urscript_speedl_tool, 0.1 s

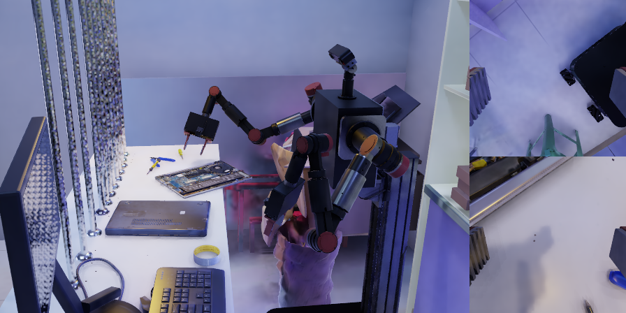R -185 731 2096, -31 78 -55, -95 -29 13, 70. L 120 724 1359, -25 95 16, 52 0 85, 70. Base. Head 0 37. Camera 803, 0 34 94, 100 0 0

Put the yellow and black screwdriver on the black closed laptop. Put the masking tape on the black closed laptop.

speedl(in_tool([0.000, 0.000, 0.000, 0.00, 0.00, 0.00]), a=5) # right
rq_move(0) # right
speedl(in_tool([0.000, 0.000, 0.000, 0.00, 0.00, 0.00]), a=5) # left
rq_move(0) # left
set_base([0.047, 0.014, -0.02])
set_head([0.00, 0.00])
